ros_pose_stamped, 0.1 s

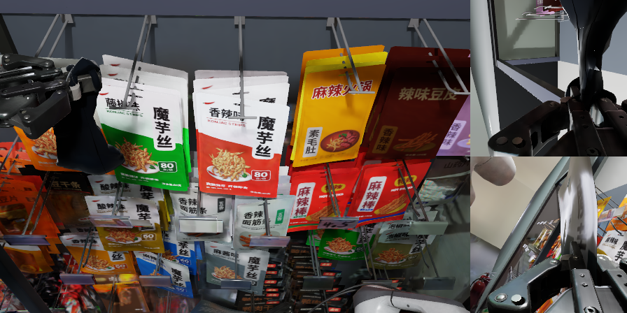R 244 -72 323, 4 93 36, 84 -23 50, 8. L 292 151 987, 47 -88 -10, 88 47 1, 10. Camera -119 -14 1326, 65 -2 -76, -1 -100 2
right_pose: {position: {x: 0.2439, y: -0.0722, z: 0.3231}, orientation: {x: -0.283, y: -0.487, z: -0.732, w: 0.382}}
right_gripper: {position: 0.0076}
left_pose: {position: {x: 0.2922, y: 0.1514, z: 0.9869}, orientation: {x: 0.386, y: 0.634, z: -0.342, w: 0.576}}
left_gripper: {position: 0.0101}

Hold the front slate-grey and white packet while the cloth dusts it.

right_pose: {position: {x: 0.2537, y: -0.0697, z: 0.2841}, orientation: {x: -0.320, y: -0.472, z: -0.719, w: 0.397}}
right_gripper: {position: 0.0073}
left_pose: {position: {x: 0.2919, y: 0.1516, z: 0.9848}, orientation: {x: 0.385, y: 0.635, z: -0.342, w: 0.576}}
left_gripper: {position: 0.0000}
